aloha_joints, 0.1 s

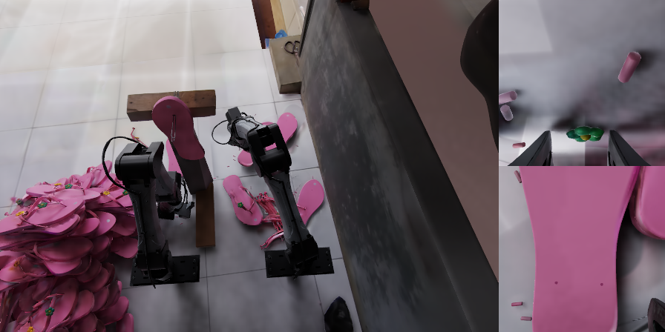R joints 19 150 107 -37 14 48, 497 -79 82, 24 -17 -96, -51 -86 2, 97. L joints 0 136 38 10 -28 95, 248 291 16, 4 47 -88, -100 6 -1, 39. Camera -112 -48 1089, 46 -3 -89, -6 -100 0
[0.006, 2.368, 0.670, 0.180, -0.491, 1.650, 0.39, 0.334, 2.612, 1.873, -0.648, 0.238, 0.843, 0.99]

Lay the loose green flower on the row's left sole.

[0.007, 2.394, 0.684, 0.172, -0.498, 1.659, 0.39, 0.334, 2.612, 1.873, -0.647, 0.238, 0.843, 1.00]
